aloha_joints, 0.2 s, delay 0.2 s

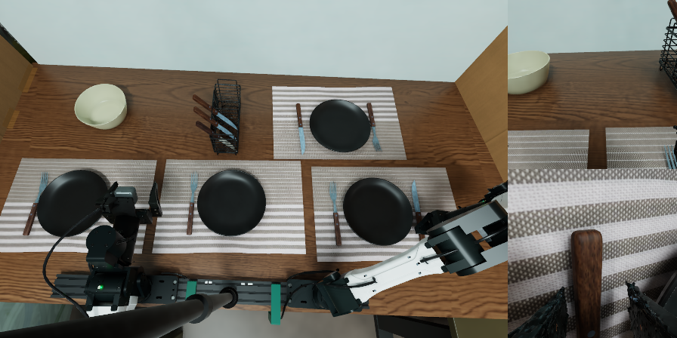R joints -60 138 107 -81 -5 114, 186 -561 23, -10 38 -92, -3 92 38, 37. L joints 1 3 2 -8 -1 3, 242 258 171, 98 5 -17, 4 -100 -7, 92. Camera 22 -50 861, 38 0 -92, 3 -100 1
[0.021, 0.055, 0.031, -0.139, -0.024, 0.053, 0.99, -1.049, 2.404, 1.863, -1.417, -0.090, 1.996, 0.40]

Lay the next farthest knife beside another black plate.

[0.064, 0.228, 0.082, -0.064, 0.068, 0.056, 0.93, -1.047, 2.381, 1.867, -1.402, -0.071, 2.005, 0.41]
